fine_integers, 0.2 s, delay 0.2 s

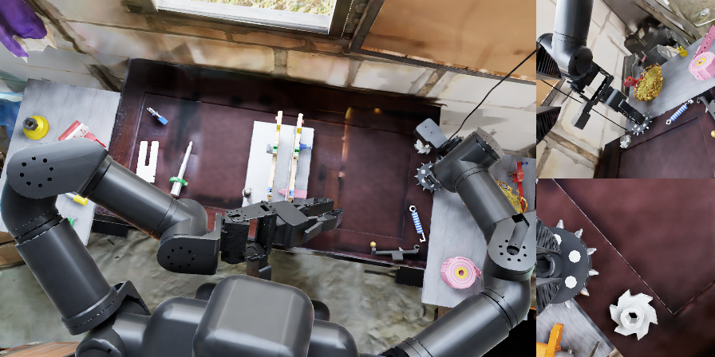R 486 -412 48, -1 0 -100, 75 -66 -1, 23. L 298 -117 375, 41 -76 -50, 50 65 -57, 25. Camera 148 -8 1376, 19 3 -98, 16 -99 0
48597,-41161,4780,-28631,-12900,177,2273,29849,-11711,37451,3976,22526,-10338,2488

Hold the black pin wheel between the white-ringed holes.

48617,-41053,5843,-28604,-12899,163,0,30345,-12660,36841,3969,22524,-10327,2344
